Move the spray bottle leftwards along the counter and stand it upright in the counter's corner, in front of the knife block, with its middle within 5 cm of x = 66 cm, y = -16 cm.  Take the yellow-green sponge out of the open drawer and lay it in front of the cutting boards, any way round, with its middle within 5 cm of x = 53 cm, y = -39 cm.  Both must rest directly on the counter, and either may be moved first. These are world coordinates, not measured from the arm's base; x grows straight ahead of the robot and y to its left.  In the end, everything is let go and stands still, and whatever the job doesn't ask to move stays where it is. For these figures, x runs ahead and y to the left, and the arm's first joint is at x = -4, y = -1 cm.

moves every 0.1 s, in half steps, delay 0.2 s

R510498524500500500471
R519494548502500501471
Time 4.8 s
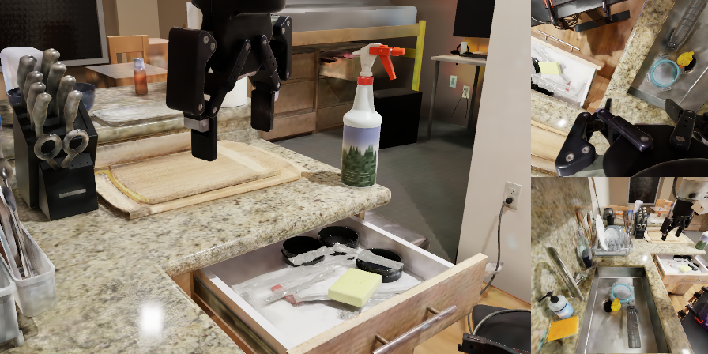C521 R492535355496600506449503414088e614454353

R538488591502502504473
R557484627502502504483
R574480651505502506492
R584478661506502509500
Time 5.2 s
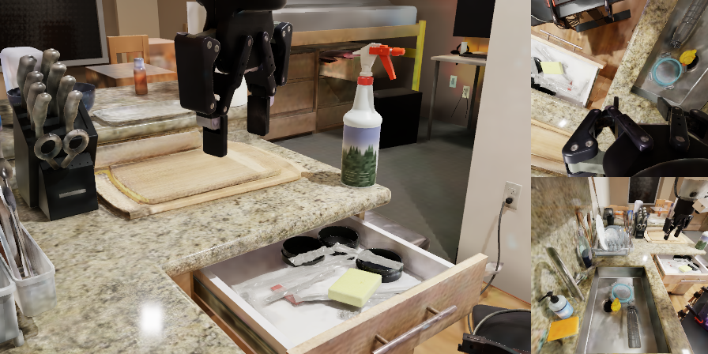C521 R493534362495600506448503415063e615454353

R588478662507500510500
R587478661507500510500
R583480658509500511500
R580482656508502513500
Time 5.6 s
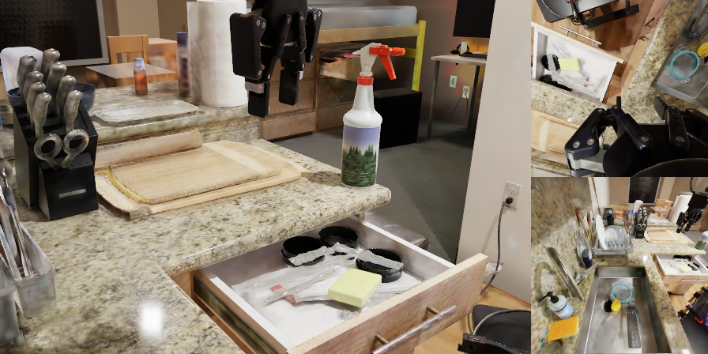C521 R502531386493600507446502416059e622454353

R579484655510502514500
R577484656510502514500
R577484656509502511500
R576482655509502511500
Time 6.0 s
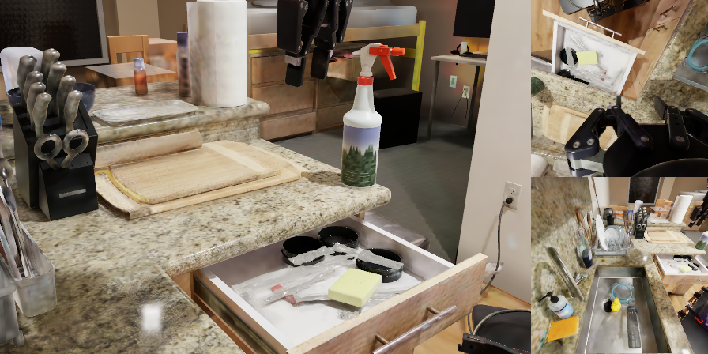C521 R513527411488599510443502418059e629455353

R573482656509502511500
R570480656509502511500
R569476658510500510500
R566476663510500510500
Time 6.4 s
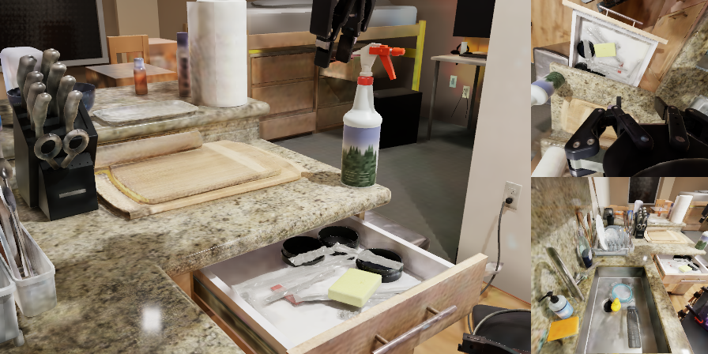C521 R522526432484598513441501419059e631455353

R562476668510502507500
R560478671508502506500
R557480671507502505500
R554480672505502506500
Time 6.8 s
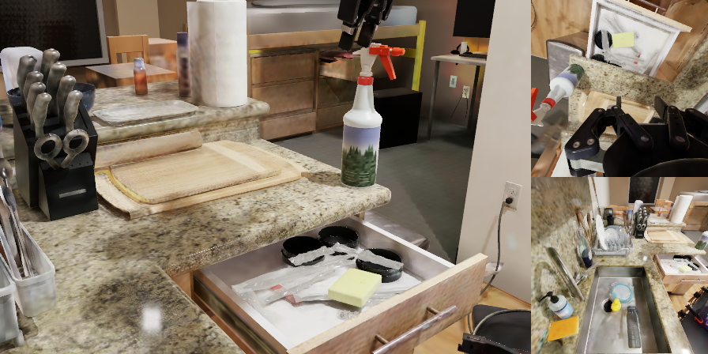C521 R534522455478596517439500421059e631455356

R553480673505500506500
R552478675505500506500
R550478674
R550478671
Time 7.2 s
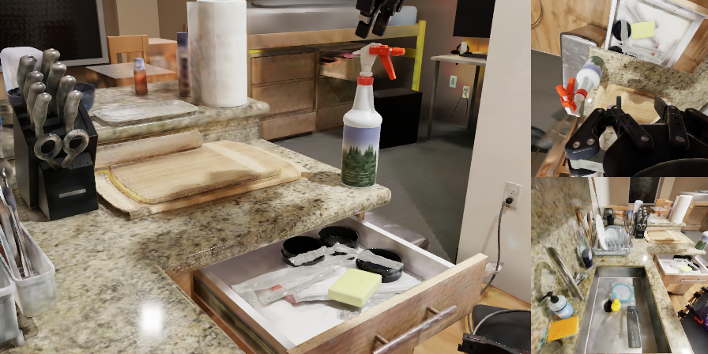C521 R546519481474595520437499422059e623454365

R542482648
R533486622499498494500
R516490580499496494500
R503492547499496494500
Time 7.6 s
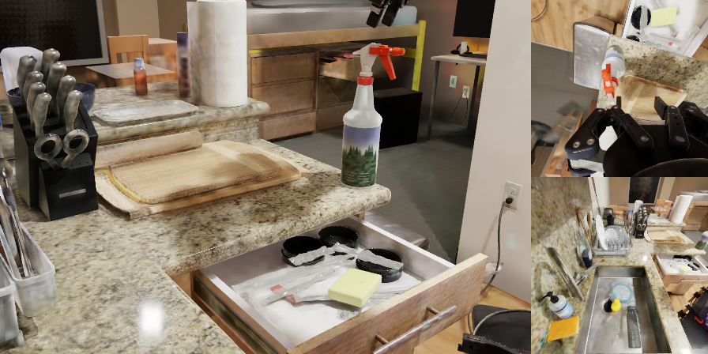C521 R554516503472593522436499423059e612455375

R499494522
R500494507
R502492501
R503494500
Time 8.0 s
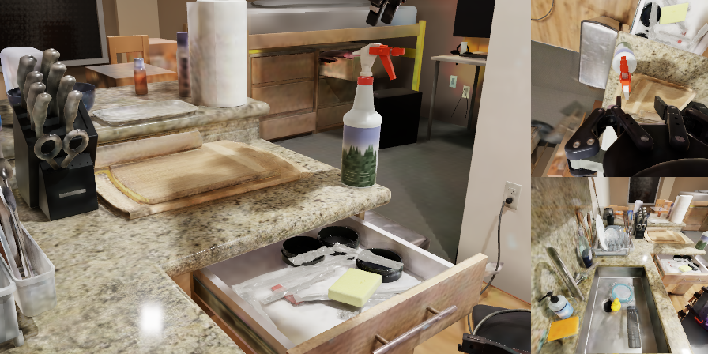C521 R555516511474594523436501423059e605457380

R504494501
hold
hold
hold
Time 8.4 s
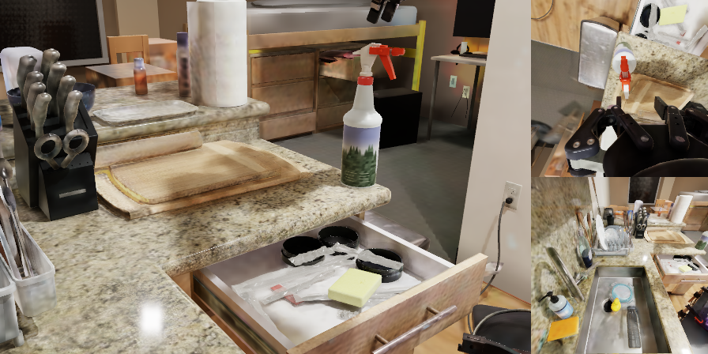C521 R556515511474594522437500422059e604457381

hold
hold
hold
hold
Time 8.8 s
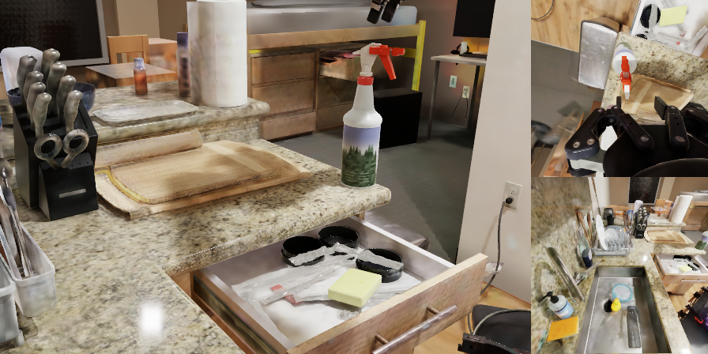C521 R556515511474594521437500422059e604457381

hold
R497516510500494500500
R498532520500488500500
R494560533500482500500
R491580543501480498500
R488582541501486498500
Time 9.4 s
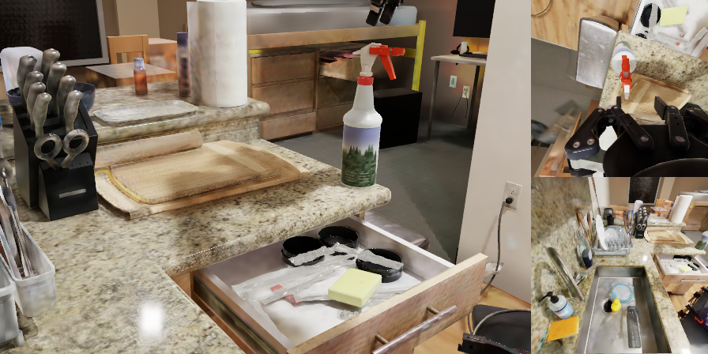C521 R555517512472594520440499420059e603458383

R483574537502494497500
R482556532
R483542524
R487522518506500502500
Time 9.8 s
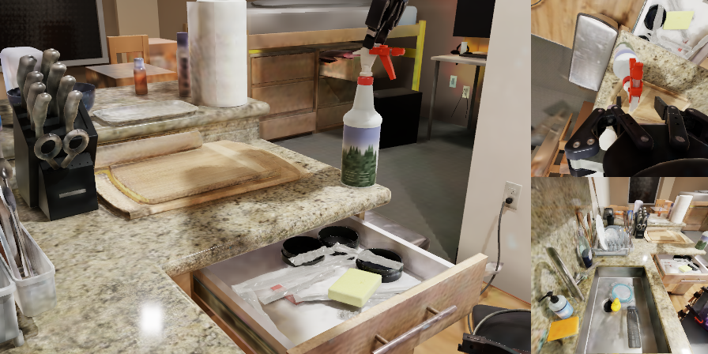C521 R554529516472595516446498416059e597460388

R492510514506500502500
R495502511506500502500
R496498509506500502500
R496498509
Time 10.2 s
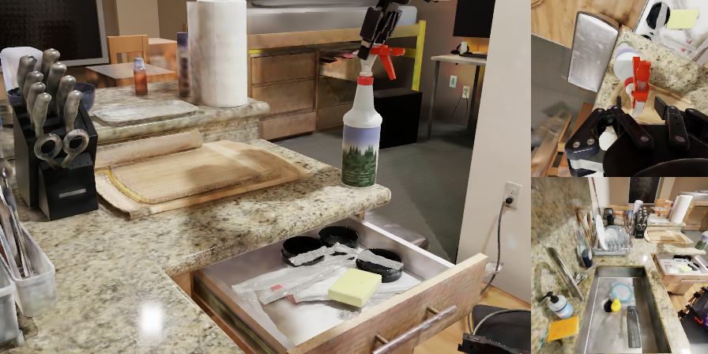C521 R552534517472595516447498415059e595462390

R495498507
R497500505
hold
hold
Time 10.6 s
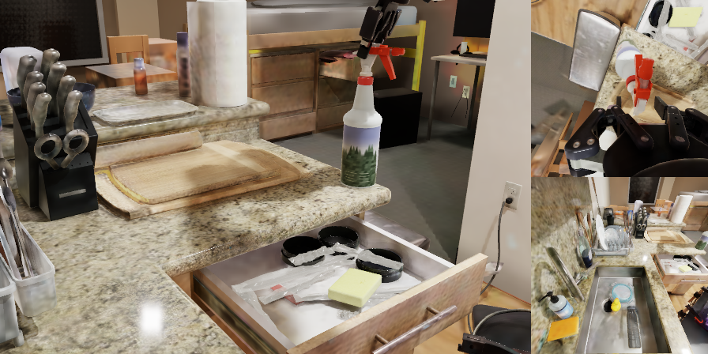C521 R552533519472594518447500415059e595462390

R501502496
R502504494
R502502494
R502500494
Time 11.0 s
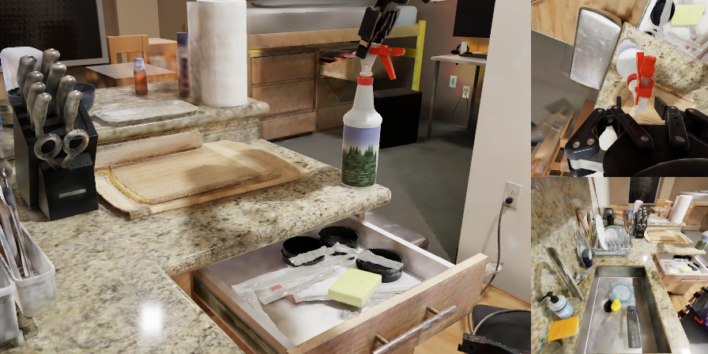C521 R552533519472594518447500415059e595462390

R501498496
R501496496
R501496496
R501496496
hold
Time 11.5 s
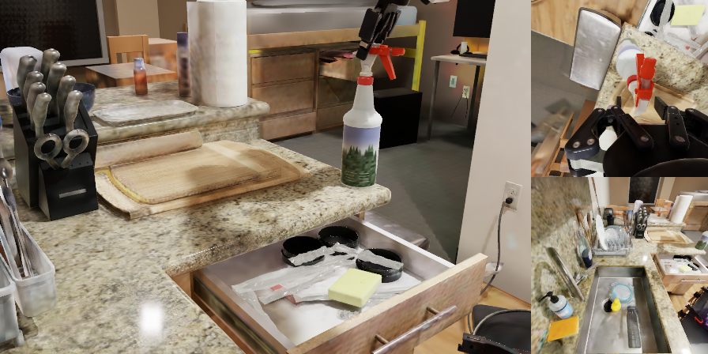C521 R552534519472594518446500416059e595462390

hold
hold
hold
hold
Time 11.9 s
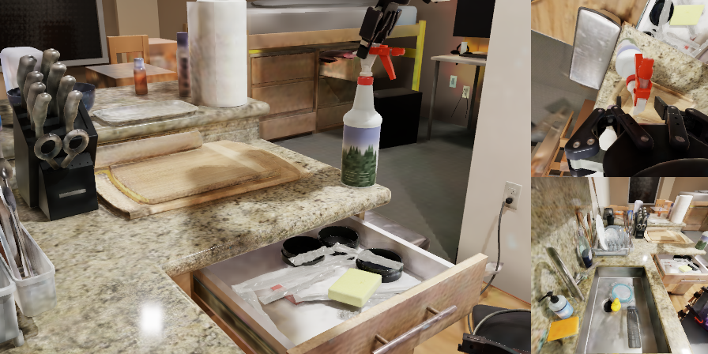C521 R552533518471594518447500415059e596461389

R500502500500500500460
R500502500500500500460
R502500501500500500460
R500500503500500500460
R500500503500500500462
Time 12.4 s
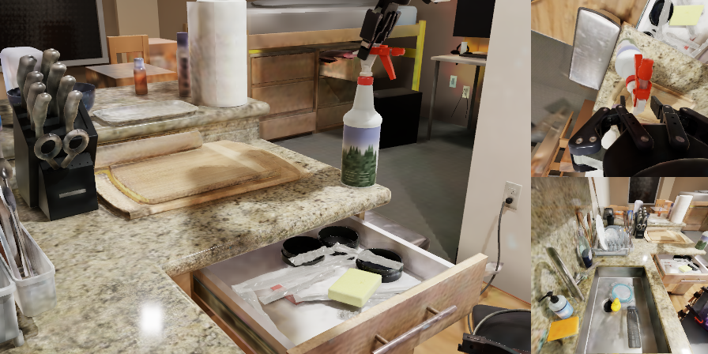C521 R552533518471594518447500415043e596461389

R500500503500502500471
R500500503500502500481
R499500502500502500490
R499500502500502500490
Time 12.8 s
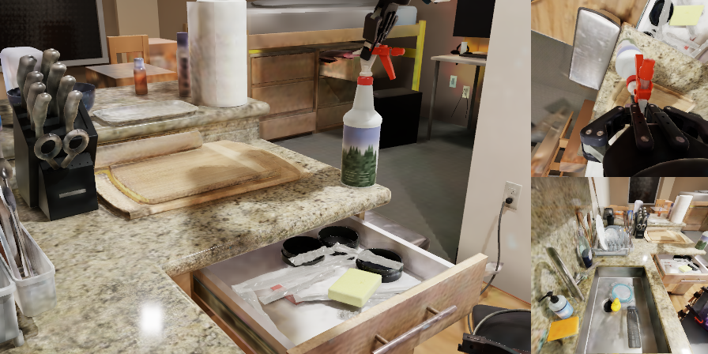C521 R552533518471594518447500415011e596461389

R499500502500502500490
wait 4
R499488502
R499476502
R492456494
R485438490
R472436480
R465442470
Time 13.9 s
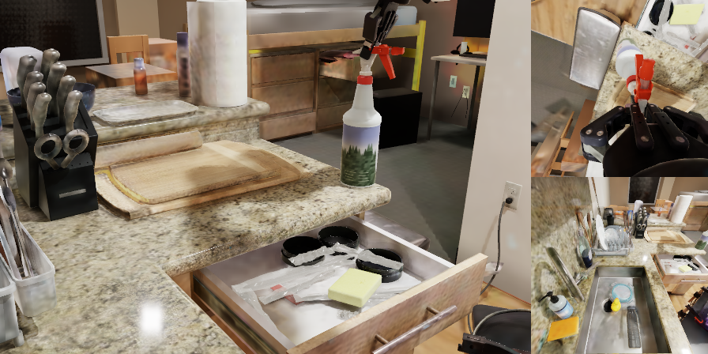C521 R552532519471594519446500416011e596461389

R472458470
R485472477
R497480483
R504484488
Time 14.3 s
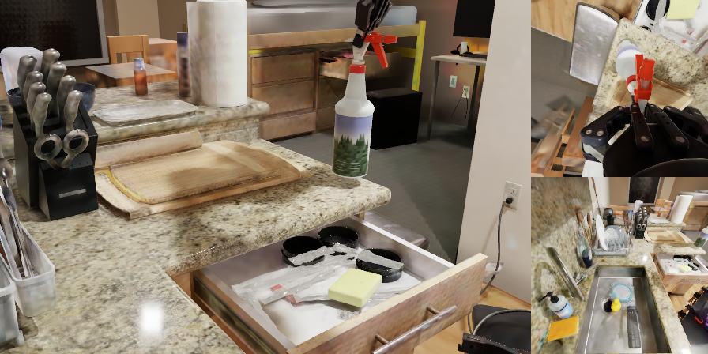C521 R547527516470593520446501416011e596460387

R505484489
R503484492
R501486496
R500490500
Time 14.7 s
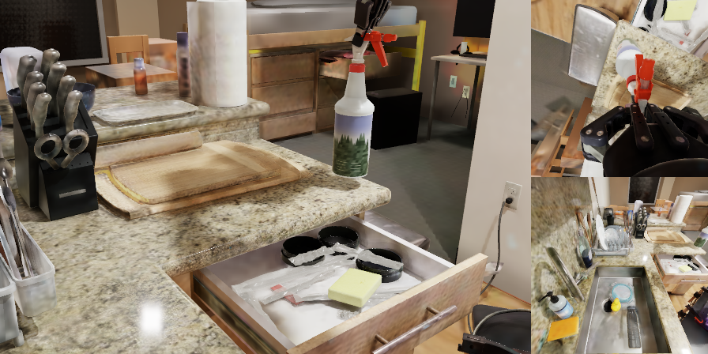C521 R547526515471594519446500416011e597460387

hold
hold
R500504503
R502504504
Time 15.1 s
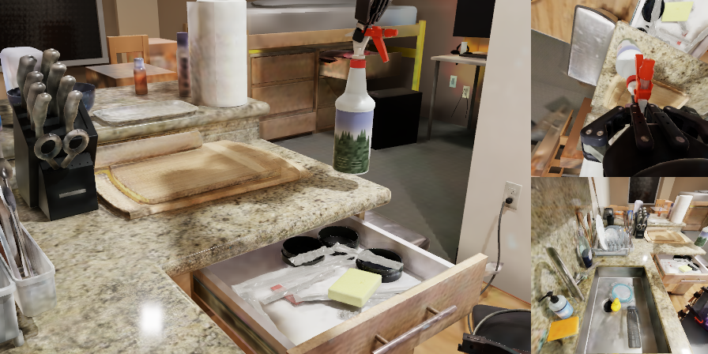C521 R547524514471594518446500416011e597460386

R502504504
R500504503
R500504503
R499504502
R499504502
R499504502
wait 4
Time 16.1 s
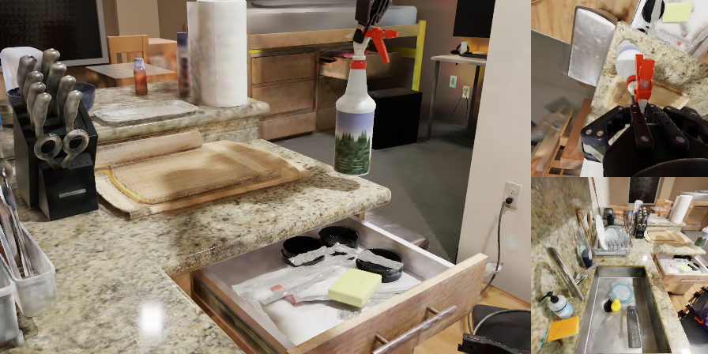C521 R547524515471594518446500416011e597460387

hold
R481498489
R461498475
R426498452
R400496431
R375494410
R364496395
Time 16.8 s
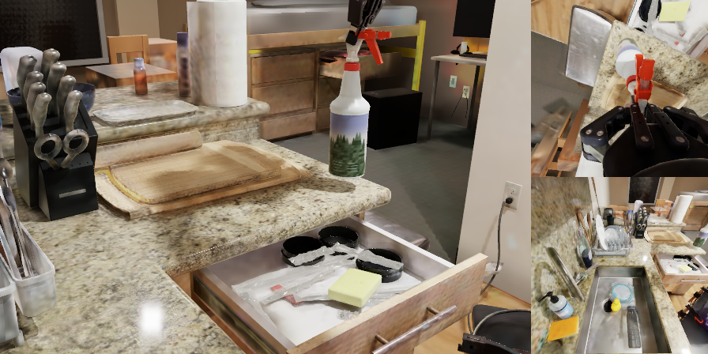C521 R541525512472595517446500416011e596460386

R362498387
R365500386
R368500388
R370500390
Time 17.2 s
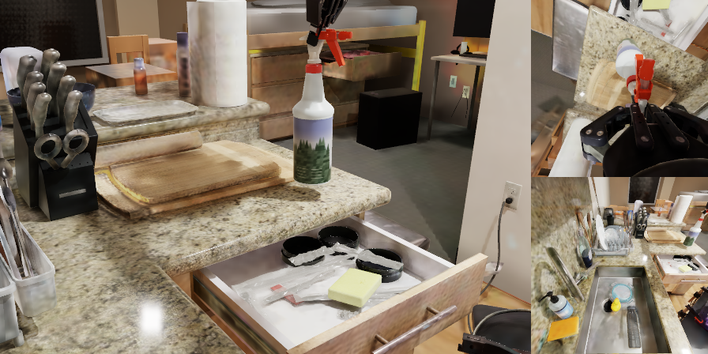C521 R519524498473595518446500416011e594459382

R370502392
R369502394
R370502397
R366502402
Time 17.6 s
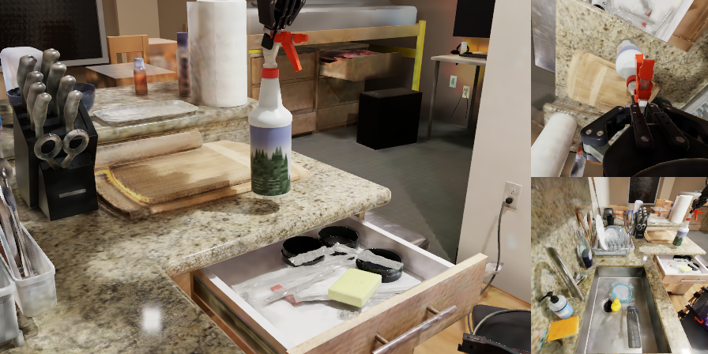C521 R497524482472594517447500415011e592459378

R362504408
R357504415
R363514424
R370524431
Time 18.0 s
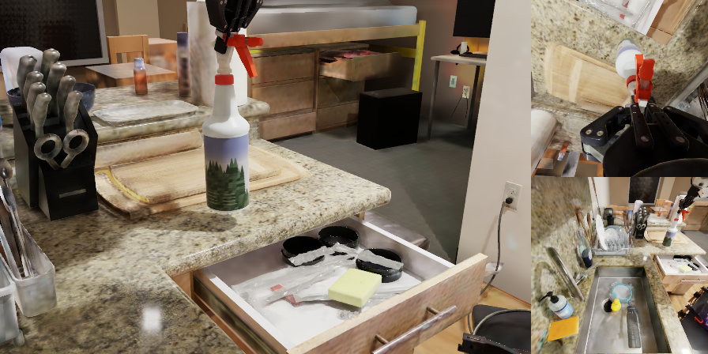C521 R477524465471594517447499415011e587460376

R402538454
R430550474
R461550496
R481544506
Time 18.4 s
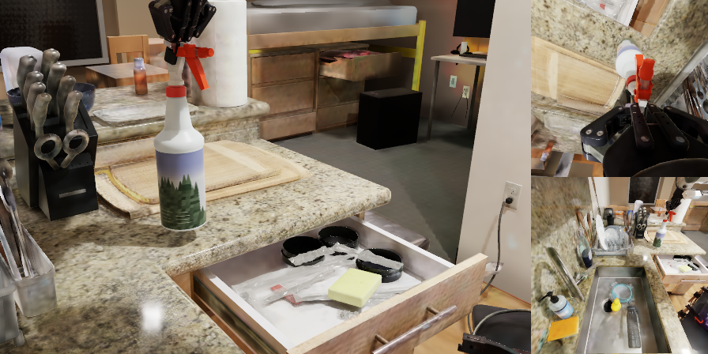C521 R460528452471594517447499415011e579463375

R491526509
R497512505
R500504503
R500506503
